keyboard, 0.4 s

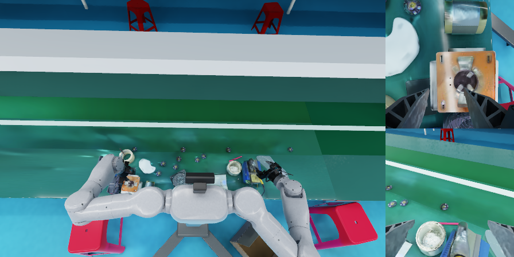R 440 1140 374, -31 57 76, 93 1 38, 82. L -398 1299 338, 14 99 -2, -11 -1 -99, 42. Camera 1436, 2 88 48, 100 -2 0

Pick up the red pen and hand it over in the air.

-
